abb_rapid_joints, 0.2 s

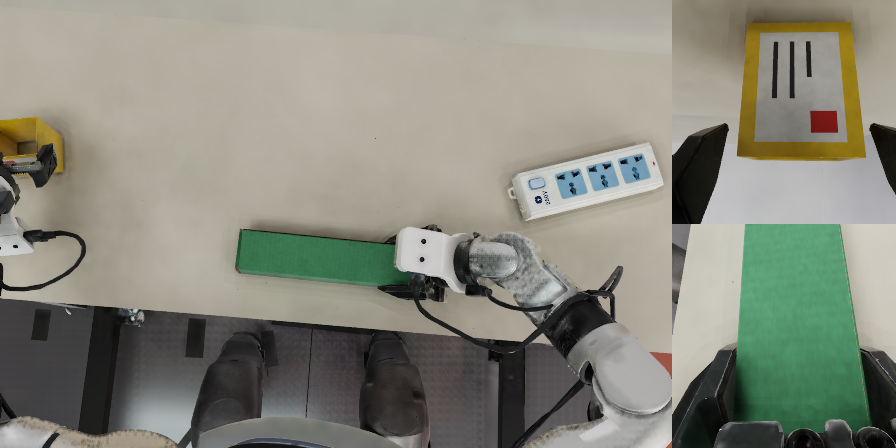R joints -64 -60 91 8 51 -9 42, 250 -62 15, -4 74 -67, 100 4 -1, 51. L joints -19 84 -17 23 94 -38 4, 315 404 66, 68 15 -71, -22 98 -1, 81. Camera 132 -12 852, 19 3 -98, 14 -99 0
T_ROB_R: MoveAbsJ [-64.1,-60.4,90.7,7.7,50.9,-9.5,41.8], vmax, fine, tool0;
T_ROB_R: g_MoveTo 50.7;
T_ROB_L: MoveAbsJ [-18.7,84.2,-17.4,23.2,94.1,-38.0,3.9], vmax, fine, tool0;
T_ROB_L: g_MoveTo 80.7;

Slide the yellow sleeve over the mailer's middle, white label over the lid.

T_ROB_R: g_MoveTo 38.4;
T_ROB_L: MoveAbsJ [-21.9,81.4,-18.9,25.0,96.3,-38.2,2.5], vmax, fine, tool0;
T_ROB_L: g_MoveTo 81.8;
